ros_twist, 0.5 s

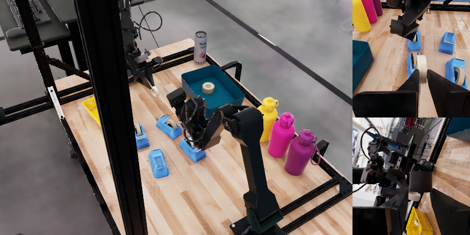R 9 66 151, 13 99 -8, 31 -12 -94, 25. L -34 176 153, 13 -86 -50, -99 -15 0, 11. Camera -449 -754 981, 35 62 -70, 87 -49 0

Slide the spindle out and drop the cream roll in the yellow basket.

right_twist: {linear: {x: -0.001, y: 0.001, z: -0.001}, angular: {x: -0.12, y: -1.07, z: 0.40}}
right_gripper: {position: 0.014}
left_twist: {linear: {x: -0.230, y: 0.095, z: -0.090}, angular: {x: 0.85, y: 0.14, z: -0.01}}
left_gripper: {position: 0.000}
